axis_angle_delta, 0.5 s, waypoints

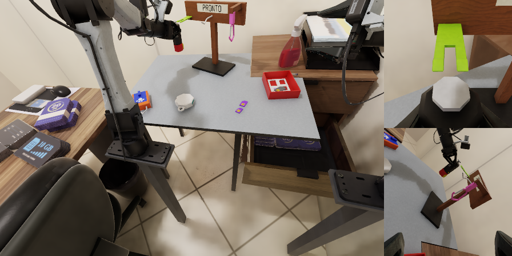R 276 -139 245, 36 93 -11, 61 -14 78, 78. L 523 343 184, 87 -35 -35, -39 -92 -2, 40. Camera -241 4 438, 62 29 -73, 28 -95 -14

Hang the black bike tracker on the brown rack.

right position: 0.0 0.0 0.0
left position: 1.0 -0.6 -0.2; rotation: -0.67 -0.13 -0.73 1.0; gripper: 0.0
